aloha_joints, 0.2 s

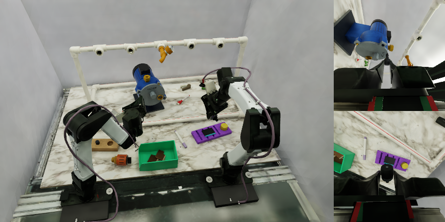R joints -2 71 61 -54 -15 -28, 264 -282 173, 43 25 -86, 51 -86 0, 37. L joints -49 104 34 74 -51 -99, 371 54 201, 100 5 6, -7 22 97, 16. Camera -425 22 886, 71 -9 -70, -12 -99 0
[-0.857, 1.812, 0.598, 1.291, -0.895, -1.734, 0.19, -0.035, 1.246, 1.073, -0.935, -0.263, -0.493, 0.43]

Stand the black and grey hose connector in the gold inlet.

[-0.830, 1.859, 0.621, 1.256, -0.851, -1.731, 0.00, -0.035, 1.246, 1.073, -0.935, -0.263, -0.493, 0.00]
